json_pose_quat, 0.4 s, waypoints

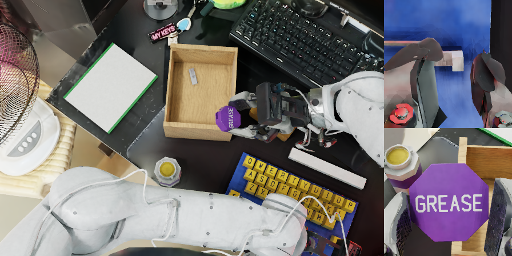R 453 -29 192, -17 92 -35, 98 18 0, 49. L 230 -212 50, -10 -36 -93, -97 25 0, 18. Camera 186 4 1079, 25 4 -97, 17 -98 0
{"right": {"position": [0.453, -0.029, 0.192], "rotation": [0.440, -0.528, -0.628, -0.366], "gripper": 0.049}, "left": {"position": [0.230, -0.212, 0.050], "rotation": [0.151, 0.600, -0.777, 0.115], "gripper": 0.018}}

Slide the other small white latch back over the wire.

{"right": {"gripper": 0.038}, "left": {"position": [0.242, -0.216, 0.047], "rotation": [0.150, 0.601, -0.777, 0.114]}}
